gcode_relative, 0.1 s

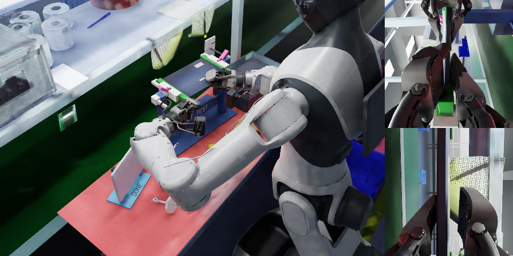R 430 22 301, 73 68 0, -1 0 100, 19. L 369 151 294, 4 -100 0, 0 0 -100, 0. Camera -311 890 1140, 49 -52 -69, -73 -69 0

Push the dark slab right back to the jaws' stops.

T1 G91 G1 X1.3 Y0.7 Z-0.1 A0.0 B0.0 C0.0 S18.0
T2 G91 G1 X1.5 Y0.3 Z-0.1
